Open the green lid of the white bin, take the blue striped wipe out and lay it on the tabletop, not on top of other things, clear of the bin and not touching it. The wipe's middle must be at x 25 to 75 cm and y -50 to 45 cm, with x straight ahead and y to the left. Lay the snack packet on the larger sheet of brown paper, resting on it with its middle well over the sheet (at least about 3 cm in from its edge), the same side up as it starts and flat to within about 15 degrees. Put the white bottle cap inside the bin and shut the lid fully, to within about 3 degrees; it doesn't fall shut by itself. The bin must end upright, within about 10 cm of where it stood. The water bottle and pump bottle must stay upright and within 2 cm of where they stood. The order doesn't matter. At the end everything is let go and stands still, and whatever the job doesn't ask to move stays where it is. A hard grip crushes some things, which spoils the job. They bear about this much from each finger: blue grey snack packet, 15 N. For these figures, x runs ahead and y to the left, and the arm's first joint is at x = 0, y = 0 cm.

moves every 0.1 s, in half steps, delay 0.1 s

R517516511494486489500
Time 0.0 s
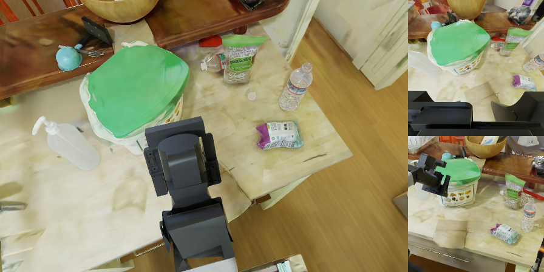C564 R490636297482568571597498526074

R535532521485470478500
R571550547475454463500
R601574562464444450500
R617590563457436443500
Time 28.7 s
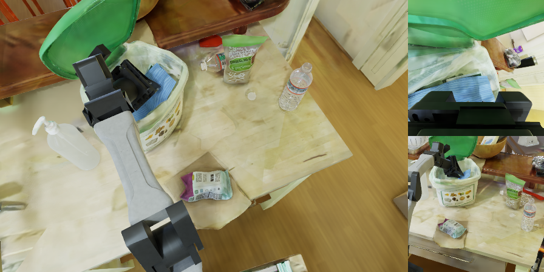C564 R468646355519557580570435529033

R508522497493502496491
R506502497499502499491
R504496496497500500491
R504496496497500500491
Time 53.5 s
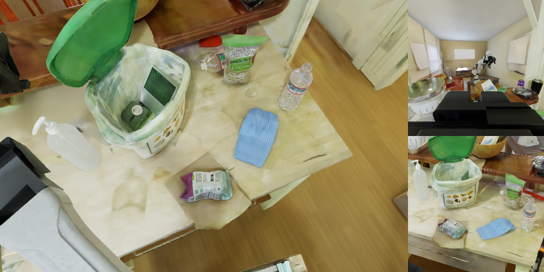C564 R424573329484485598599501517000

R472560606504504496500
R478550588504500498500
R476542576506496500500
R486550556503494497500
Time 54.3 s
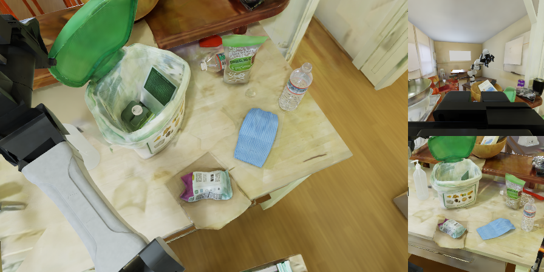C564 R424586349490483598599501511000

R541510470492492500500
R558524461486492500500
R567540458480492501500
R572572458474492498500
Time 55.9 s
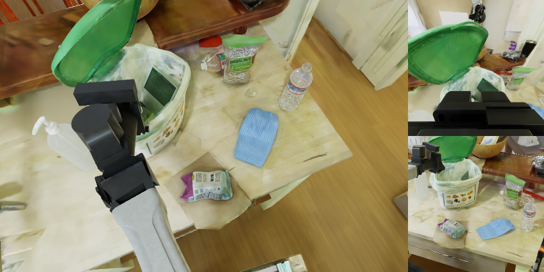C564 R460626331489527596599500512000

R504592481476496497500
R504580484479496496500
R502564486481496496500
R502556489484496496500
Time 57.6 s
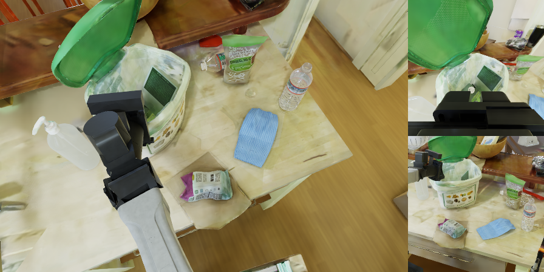C564 R460638329487538592599500514000

hold
R496474496510504501500
R494450492518508501500
R485420486530512500500
R471386481540514501500
R444348472553514505500
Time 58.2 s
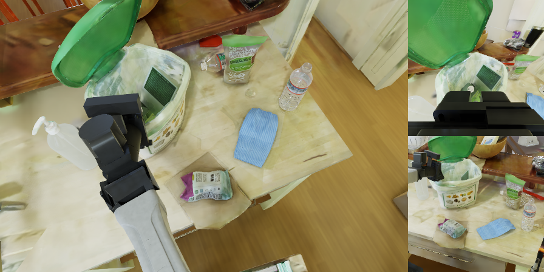C564 R459638327490537593599497511000

R427316467561516508500
R415296467565518509500
R410280470570518513500
R406294489567520513500
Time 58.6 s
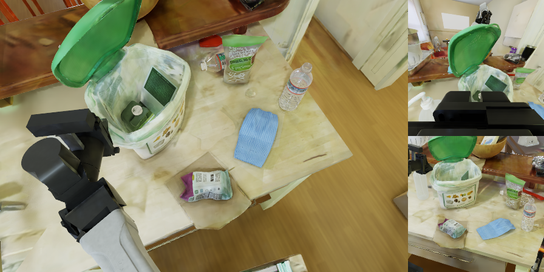C564 R443623321491518598599494510000

R404330500560520509500
R401370533545520504500
R401388553538516503500
R428394577530514509500
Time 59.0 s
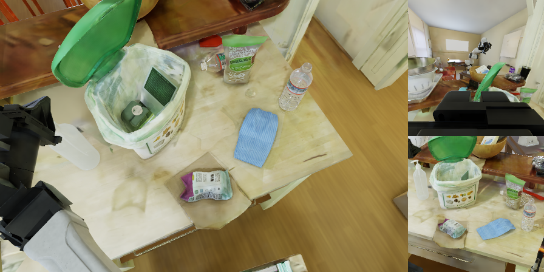C564 R423604323494493600600494505000

R456398588524510512500
R494416585517508511500
R524442586511508505500
R541456579509506503500
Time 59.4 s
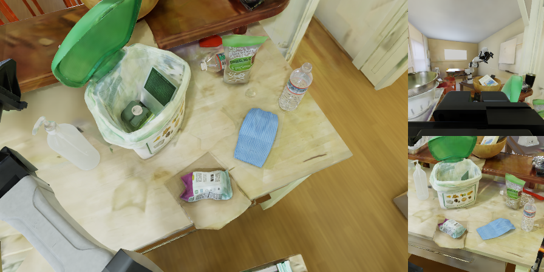C564 R412594336499481598600500501000

R538458571509502503500
R534480546
R535498521503498500500
R533508500499496501500
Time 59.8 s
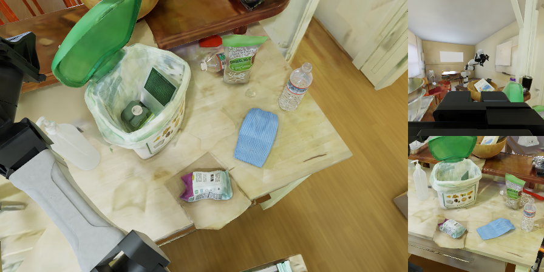C564 R419592348503480598600499497000

R536488487500496506500
R549448471503498514500
R565420462506500520500
R582426453501500520500
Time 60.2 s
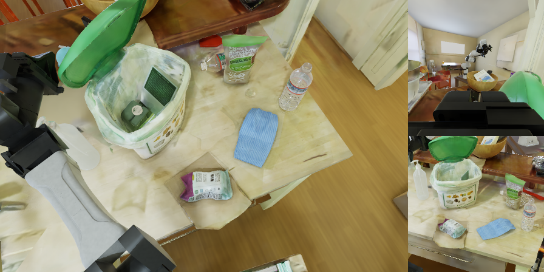C564 R421606349500489599600493500000

R592446449492502517500
R597474449485502513500
R599500450481500512500
R595528452476498508500
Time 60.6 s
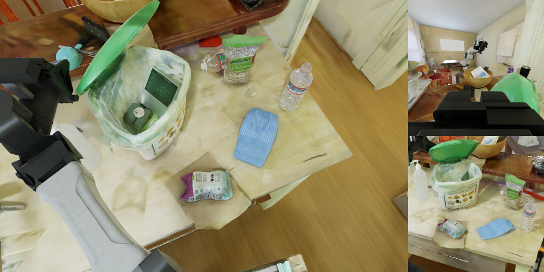C564 R432605342500496600600497500000

R586544452473498508500
R573554454472496507500
R565558454472494507500
R558562456471492508500
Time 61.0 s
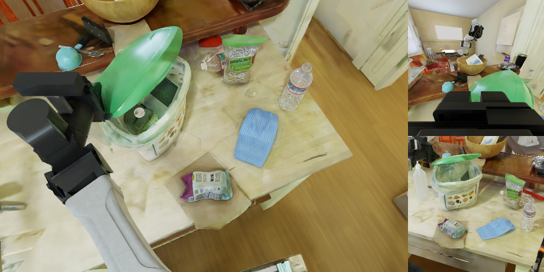C564 R445617336500513599600497500000

R552564459471492508500
R541556465473494508500
R529548469478496506500
R516528477485496508500
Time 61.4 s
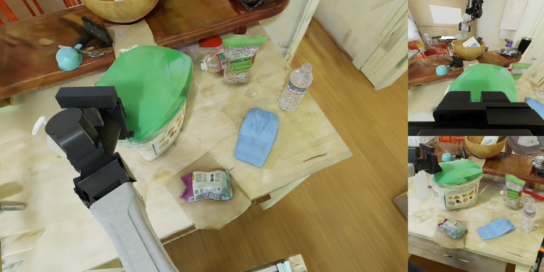C564 R453632331498531595600497503000

R509514481490496507500
R509516484493498504500
R511526483492498500500
R511526483491498497500
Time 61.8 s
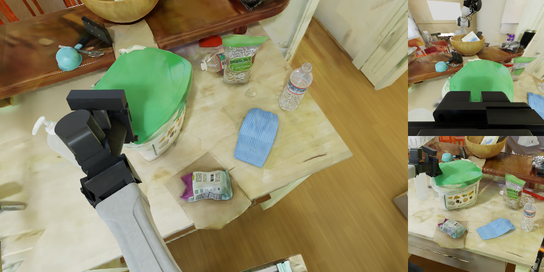C564 R454635330497533594600501503000

R511524483490498496500
R509524484489498495500
R509524484489498495500
R511524483489498495500
R511524483489498495500
R509524484489498495500
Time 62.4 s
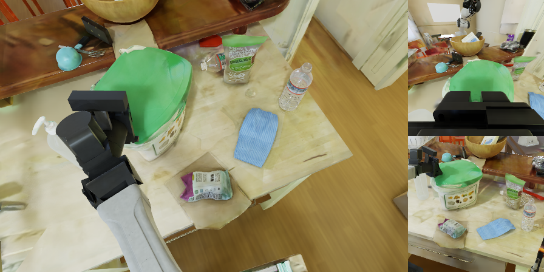C564 R454635330496533594600503503000

R509524484490498493500
R509524487490498493500
R508522488491500492500
R507522490493500493500
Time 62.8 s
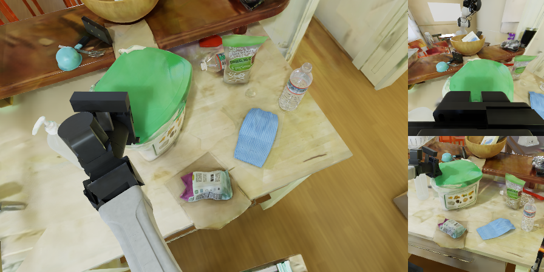C564 R455635330495534594600503504000

R508522491493500493500
R508522491493500493500
R507522493493500493500
R507522493493500493500
R507520493493500493500
R510506474491502492524
R515490454490502490524
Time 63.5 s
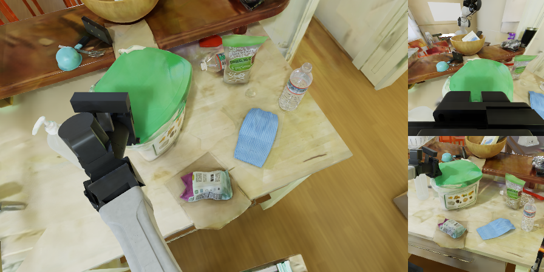C564 R455635329495534594600503504002

R512468435491502492540
R499442425497498497535
R489428438504498501540
R484418455510498507520
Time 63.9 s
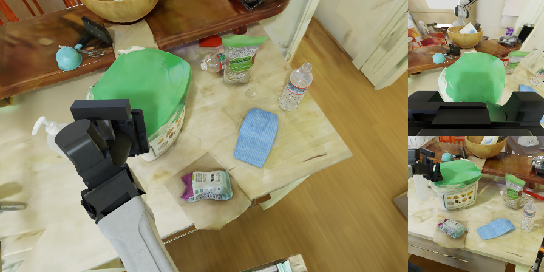C564 R458636320498543590600496504062

R487424482516502509505
R492424503520506513500
R491418516525506515500
R488414519526506516500
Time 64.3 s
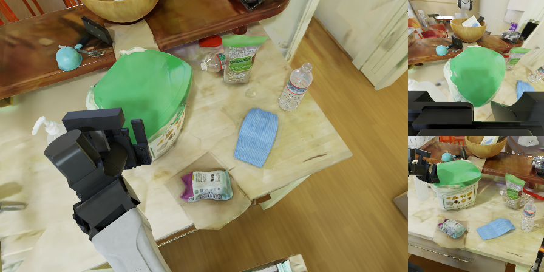C564 R458637314497548587600493507073

R487412520527506517500
R487412520527506517500
R485414519527504517500
R485426519523502516500
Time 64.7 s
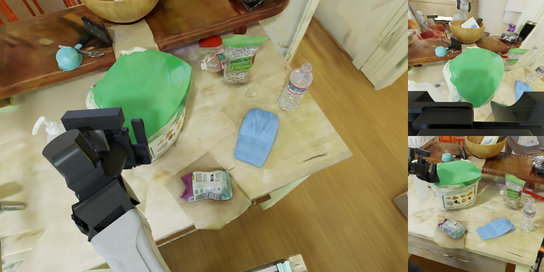C564 R458634314499546589600494505073

R486446517519502515500
R488472516513500509500
R490494510506500505500
R495504506
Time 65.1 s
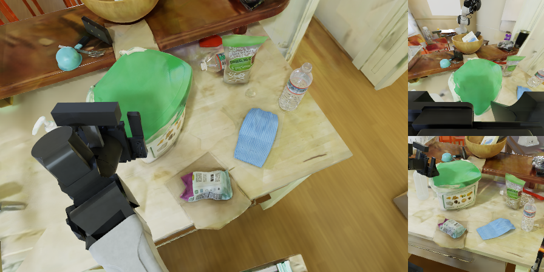C564 R457625316497538593600500503073

R496510502
R497512500
R499514499
R499514499
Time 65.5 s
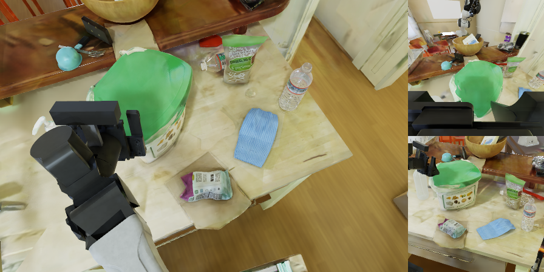C564 R456624316496536593600501503073

R499514499
R499514499
R499514499
R500514500
R500514500
R501512499
R500514500
R500512500
R500510500
R500508500
R500506500
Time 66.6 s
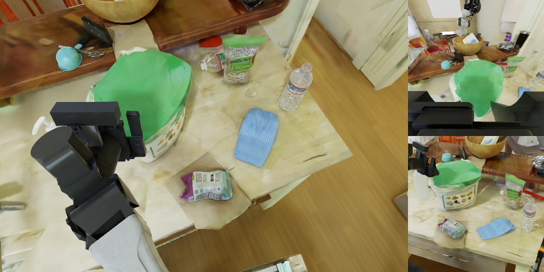C564 R456625316497537593600501503073

R500504500
hold
hold
hold
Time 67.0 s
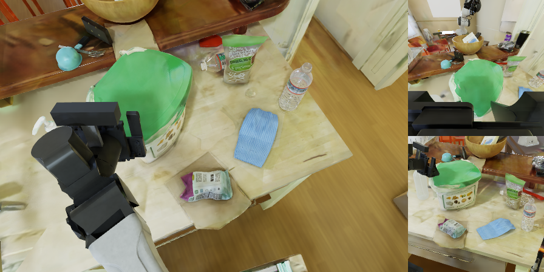C564 R456626316497537593600501503073

hold
hold
hold
hold
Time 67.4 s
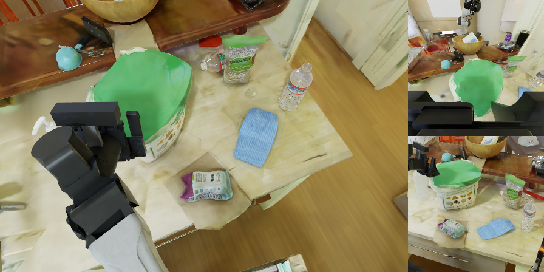C564 R456626316497537593600501503073

hold
hold
hold
hold
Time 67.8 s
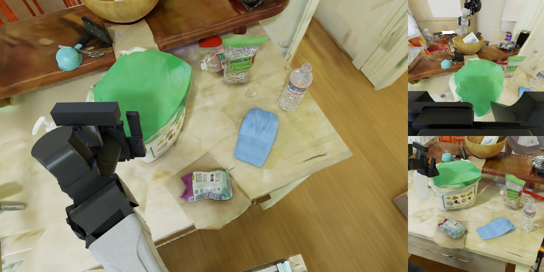C564 R456626316496537593600501504073

hold
hold
hold
hold
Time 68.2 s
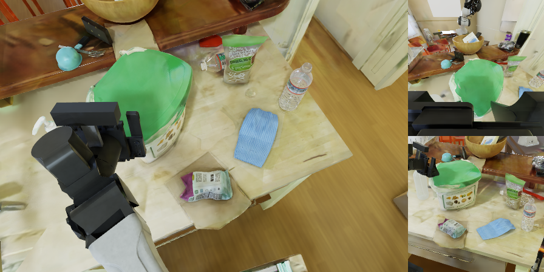C564 R456626316496537593600501504073

done
